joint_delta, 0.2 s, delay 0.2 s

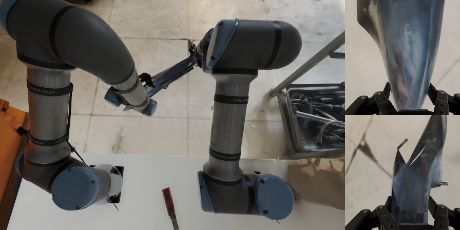R joints 89 -30 90 -163 -79 52, 730 -105 90, 24 19 -95, -74 -59 -31, 70. L joints 66 -42 127 -174 -90 27, 465 219 71, 0 1 -100, -78 -62 0, 71. Camera 56 4 1019, 31 2 -95, 4 -100 0

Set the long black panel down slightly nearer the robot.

R493477573434476588461 L537509457534501634460
